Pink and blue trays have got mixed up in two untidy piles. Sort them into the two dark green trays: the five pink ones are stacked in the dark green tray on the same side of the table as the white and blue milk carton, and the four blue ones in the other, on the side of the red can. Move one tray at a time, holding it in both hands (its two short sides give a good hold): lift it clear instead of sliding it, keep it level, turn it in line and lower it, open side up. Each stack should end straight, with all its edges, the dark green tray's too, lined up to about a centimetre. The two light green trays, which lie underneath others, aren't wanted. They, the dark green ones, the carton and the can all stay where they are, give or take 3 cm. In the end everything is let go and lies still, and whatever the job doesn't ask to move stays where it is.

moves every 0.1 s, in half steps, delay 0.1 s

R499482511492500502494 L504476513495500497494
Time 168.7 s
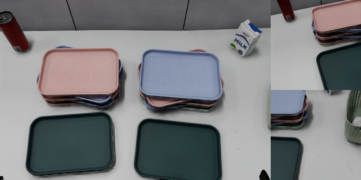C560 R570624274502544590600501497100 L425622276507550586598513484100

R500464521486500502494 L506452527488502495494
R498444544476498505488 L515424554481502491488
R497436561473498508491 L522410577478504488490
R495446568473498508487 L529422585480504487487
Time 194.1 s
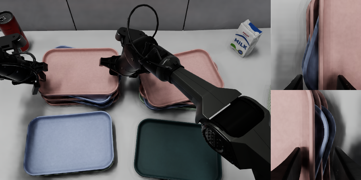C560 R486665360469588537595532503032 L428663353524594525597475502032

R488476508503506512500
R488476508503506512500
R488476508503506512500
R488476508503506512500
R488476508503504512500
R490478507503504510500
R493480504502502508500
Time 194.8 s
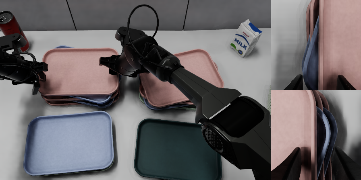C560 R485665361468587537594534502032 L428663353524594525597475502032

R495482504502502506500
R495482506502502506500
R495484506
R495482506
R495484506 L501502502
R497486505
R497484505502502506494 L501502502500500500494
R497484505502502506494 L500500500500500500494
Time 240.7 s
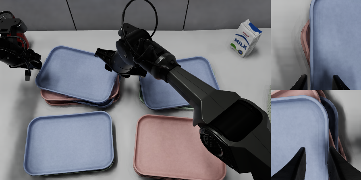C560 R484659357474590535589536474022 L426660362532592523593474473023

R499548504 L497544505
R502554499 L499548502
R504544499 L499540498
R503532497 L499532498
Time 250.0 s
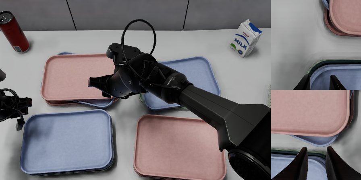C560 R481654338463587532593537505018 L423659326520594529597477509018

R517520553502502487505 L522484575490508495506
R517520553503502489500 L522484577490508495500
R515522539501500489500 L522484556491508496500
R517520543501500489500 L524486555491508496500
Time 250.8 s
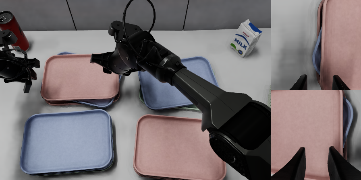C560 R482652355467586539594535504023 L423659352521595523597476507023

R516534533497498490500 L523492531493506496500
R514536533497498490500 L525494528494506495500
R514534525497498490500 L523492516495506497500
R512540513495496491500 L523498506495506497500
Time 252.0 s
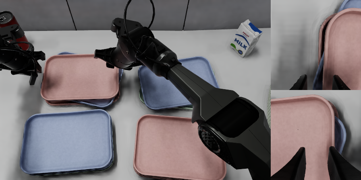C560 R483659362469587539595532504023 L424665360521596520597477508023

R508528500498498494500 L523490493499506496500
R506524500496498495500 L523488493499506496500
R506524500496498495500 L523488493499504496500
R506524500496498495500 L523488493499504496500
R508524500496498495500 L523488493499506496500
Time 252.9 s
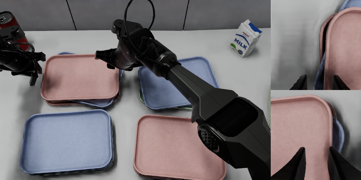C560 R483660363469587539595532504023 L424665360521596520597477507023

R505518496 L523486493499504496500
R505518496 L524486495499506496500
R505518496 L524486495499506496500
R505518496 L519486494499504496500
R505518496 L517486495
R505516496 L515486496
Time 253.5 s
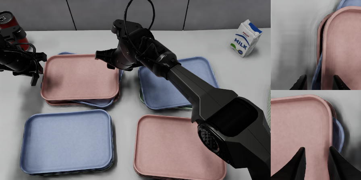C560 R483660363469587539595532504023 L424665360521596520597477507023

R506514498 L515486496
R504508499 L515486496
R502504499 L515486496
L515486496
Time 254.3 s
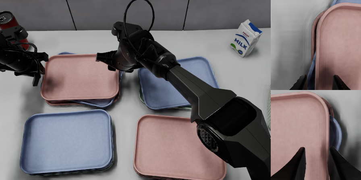C560 R484662363470588538595530504023 L426665359523595519597475506023

L501492502
L501494502
L501494502
L501494502
R500516500 L503512503500504500500
R501534498502504499500 L504530505
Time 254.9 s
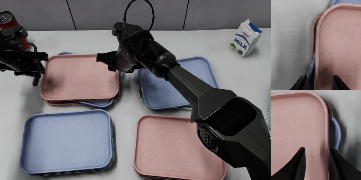C560 R484662362471588537595530504023 L426664359523595519597475506023

R499548498 L504542505500506500500
R498550501 L504552505
R497538503 L501546502
R496526501 L502538499
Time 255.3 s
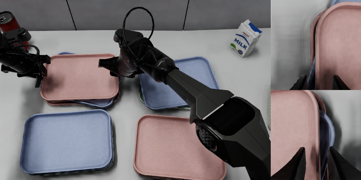C560 R485669362472588537596529502023 L427669360524595519597475503023

R496514501503502503494 L500526500500500500494
R496506501503502503494 L500518500500500500494
R496502501501502502489 L499514498500500500489
R496500501501500502491 L499514498498500501490
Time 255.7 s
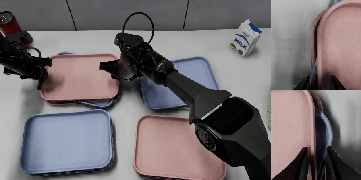C560 R485672362472588538596529502016 L427671360524595519597475503016

R496500501501500502492 L499514498498500501492
R496500501501502502495 L499512498498498501495
R496500501501502502495 L498512499498498501495
R498502499 L498512499498498501495
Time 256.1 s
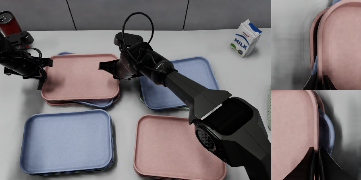C560 R485672362472588538595530503004 L427671360524595519597475503004

R498502501 L498512499
L498512499
R498482501501502502504 L498492499500500500504
R498462501 L497472497
R508442491 L507452490
R516424485 L515434485
R537432469 L535438471
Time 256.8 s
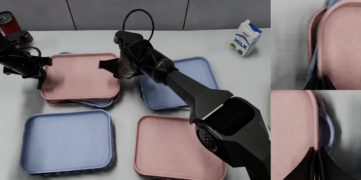C560 R485668361472589537596529502004 L428668359525595518597474503004

R553448453 L553454460
R558464450502502501500 L560470454501502502500
R558478450502504501500 L560484456
R560484449503504503500 L560488456502502501500
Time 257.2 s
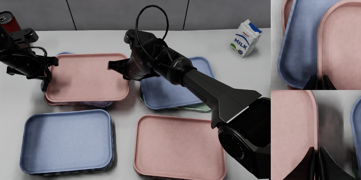C560 R494661353473589537596529501004 L437661353525595517597474502004

R562486449505504503500 L564492455
R543486467506502505500 L544492471
R541488468506502505500 L542494471502502501500
R547488460506504505500 L547494468
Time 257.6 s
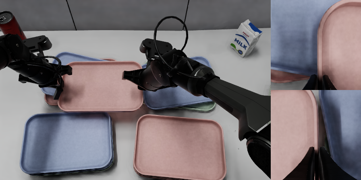C560 R504660345474589537596528499004 L446661345525595516597474500004

R558488450505504503500 L559494458502504501500
R540488466505502503500 L542494471
R540488466505502503500 L542496471
R547490460506504505500 L548496465504502501500
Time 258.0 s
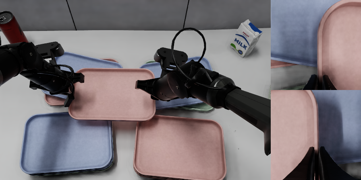C560 R512660338475589537596528496004 L455660339526595515597474498004

R558490450505504503500 L561496458
R540490466505502503500 L542496471
R540490466505504503500 L542496471504502501500
R547490460506504505500 L549496467
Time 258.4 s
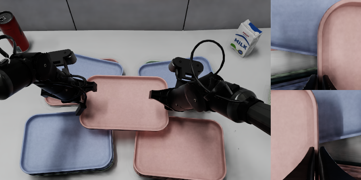C560 R521660330476589538596528495004 L463660333526595515597474496004

R560490447506506505500 L561496459502504501500
R542490465505502503500 L544496471
R540490466505502503500 L542496471
R545490462505504503500 L549496467504500499500
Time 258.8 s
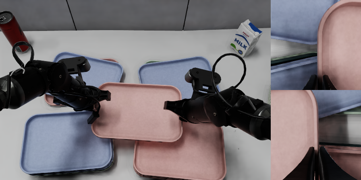C560 R529660323477589538596528492004 L472660327526596514597475493004

R558492450505504503500 L561496458504502499500
R541492463505502503500 L543498469
R541492463505502503500 L544498471
R547492461507504504500 L549496467504502501500
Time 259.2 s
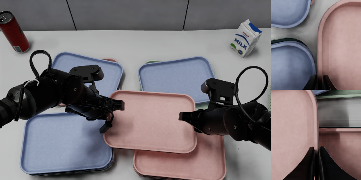C560 R538659315478590539596528490004 L480659320526596513596475492004

R559492452507504502500 L561496459
R540492466505502503500 L542498471
R535490471505502503500 L538498474
R536492473 L536498475
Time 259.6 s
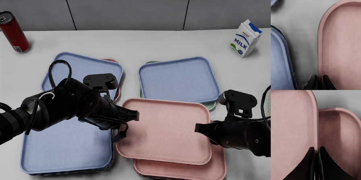C560 R546659308478589540595528489004 L489659314526596514596475490004

R537492471 L538498474502500499500
R530494475 L532500480
R525494478 L527500486
R518496484 L520502490
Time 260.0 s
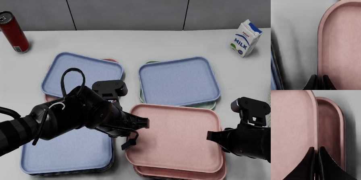C560 R552659303478589540595529489004 L494659309526595514596475490004

R513500488 L515506494
R510504491 L512510497
R510508493 L512514499
R510508493 L512516499
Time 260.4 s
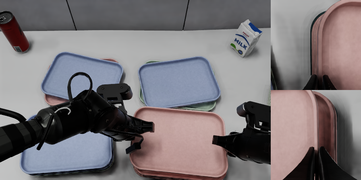C560 R554659301477589540595529489004 L497659307526596514596475490004

R510508493 L512516499
R507506494 L508514500
R503502497 L505512503
L504508505
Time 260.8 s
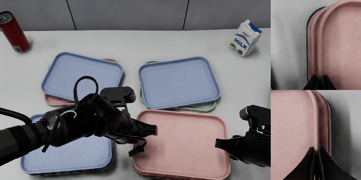C560 R556661300477589540595529489004 L498660306526596513596475490004

L502506506
L502506506
L502506506
L502506506
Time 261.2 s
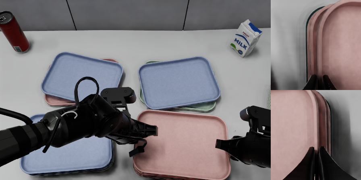C560 R556661300477589540595530489004 L499661306526596514596475490004

L500506506
L500508506
L499506504
L499508504
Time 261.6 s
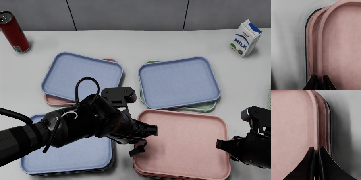C560 R556661300477588541595530489004 L499660306526595514596475489004

L499508502
L499508502
L499508502
L499506502
L499508502
L499506502
L499506502
L499506502
L499506502
L499506502
L499506502
L499504502
hold
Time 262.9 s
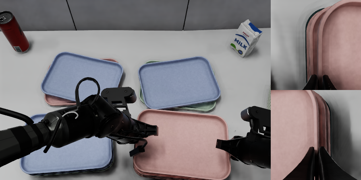C560 R556661300477588542595530489004 L499661307526595515596475490004

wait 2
R499512502 L499512502
R499522502 L499522504
R499530502 L499528504
R501532502 L499528502
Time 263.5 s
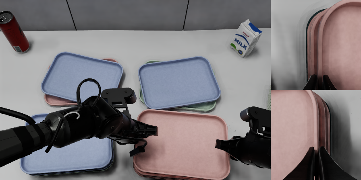C560 R556662301477588542595530489004 L499663307526595515596475490004

R500526500 L498522501
R500520500 L500518500
R499514498498500499515 L500510500500502500515
R499510498498500499515 L500506500500502500515
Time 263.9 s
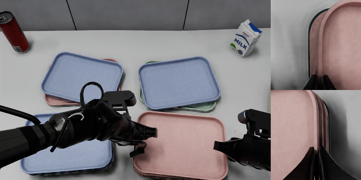C560 R556665301477587543595530489006 L499666307526595515596475490007

R501510498496500499510 L499502498500502500510
R506510498 L499496498
R506510498 L498496499
R505510496 L498494499
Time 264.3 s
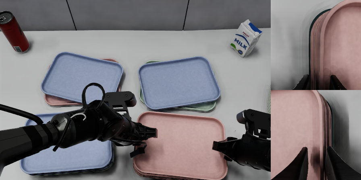C560 R555665301476587543595531490018 L499667308526595516596475490018

R505490496 L497474497
R506468498 L499454496
R506454507 L499438504
R508452514 L500426515
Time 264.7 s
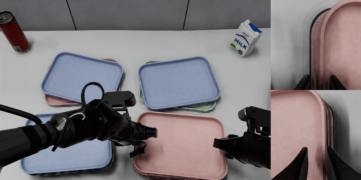C560 R555661302476587543594531489018 L499666307526595515597476491018

R511470538494496495500 L502440535500498500500
R516486564494492495500 L500460552500496500500
R516502562494492493500 L500474550
R517510566492488494500 L500488550499496502500
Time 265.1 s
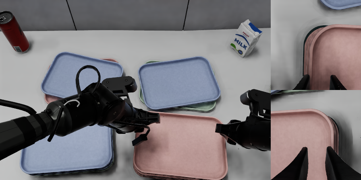C560 R555655309475587542595531492018 L500658314526595517596474494018

R514512571490488495500 L500492550499494502500
R516512577488486495500 L503490553499492502500
R515514581488484493500 L503490553500490500500
R515518581488482493500 L501492556500490500500
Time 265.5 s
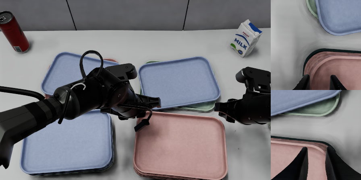C560 R556654322474589538596529497018 L501658323525595518597474499018

R516520579488482493500 L501494554501490502500
R518522578487482491506 L501494556499490502505
R518522578487482491506 L501494556499488502505
R520522576489482491500 L501494554499490502500
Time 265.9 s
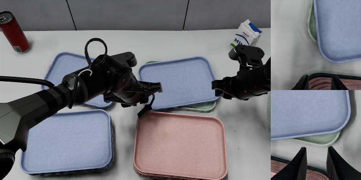C560 R556655337472590532596528505022 L502659333524595520596474507022

R520524577489484491500 L502494558499490502500
R522524577489486491500 L503492560499492502500
R523524572489488491500 L502492558501492502500
R522522546490492493500 L498490538
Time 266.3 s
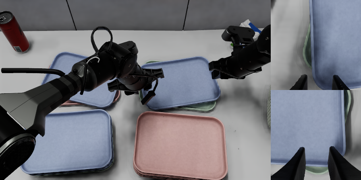C560 R557656351471592527596526513023 L504661343523595521596474514023

R521528536492496494500 L497496532
R521532529492498494500 L498498530
R521534531494500495500 L498500530
R521530523494500495500 L498496521
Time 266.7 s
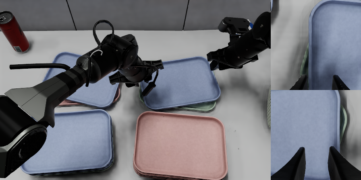C560 R557658359471593524595525516023 L504663350522595522595474518023

R520534511494502495500 L497500511
R520536503494502495500 L499502502
R518538499494502495500 L498504501
R518538499494500495500 L500504500
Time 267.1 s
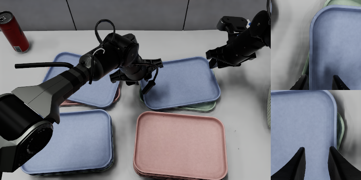C560 R557660361471593524595525516023 L503665352521595521595475518023

R518540499496500495500 L501504502
R519540501 L498506501
R519538501 L498504501
R518532499
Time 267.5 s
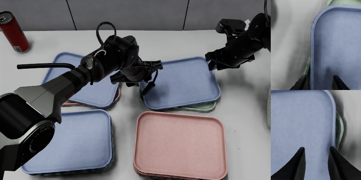C560 R558663361472593523595525517023 L503668352521595522595475518023

R518528497 L499494498
R518524497 L499490498
R518524497 L499490498
R518524497 L498488499
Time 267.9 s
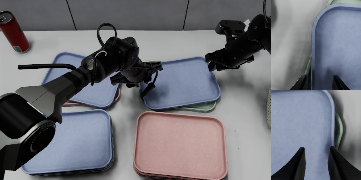C560 R558664361472593523595525517023 L503669352521595522595475518023

R518524497 L498488499
R518524497 L499488498
R514518498 L499488498
R510512499 L500488500
R506504500 L498488501
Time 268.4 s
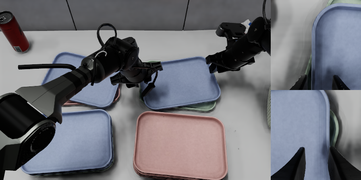C560 R559666361473594522596524516023 L503669352521595521595475518023

R504502499 L498488501
L500488500
L499488498
L499488498
L500486500
L500486500
L500486500
L500486500
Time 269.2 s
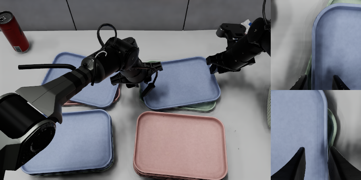C560 R560667361473594522596524516023 L503669352521595521595475518023

L500486500
L499488498
L499488498
L499488498
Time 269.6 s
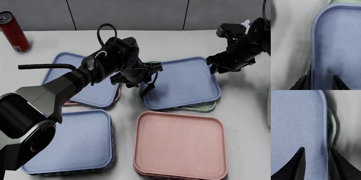C560 R560667361473594522596524516023 L503669352521595521596476516023

L499488498
L499488498
L499488498
R501512502 L500502500
R501522502500502500500 L500514500
R501528504 L501522502
